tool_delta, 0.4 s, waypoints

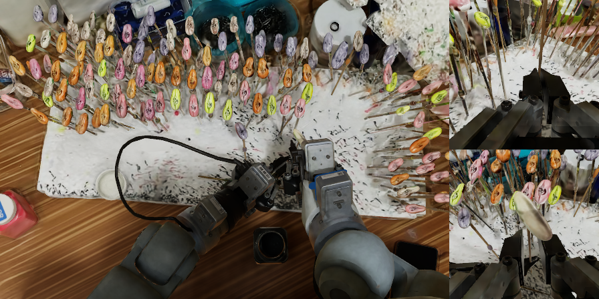R 119 962 258, -14 67 73, 98 1 18, 14. L 122 1049 256, 72 33 61, 64 0 -77, 3. Camera 1210, 0 97 25, 100 0 0

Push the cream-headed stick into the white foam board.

R500501460500500500501 L500500500500500500497
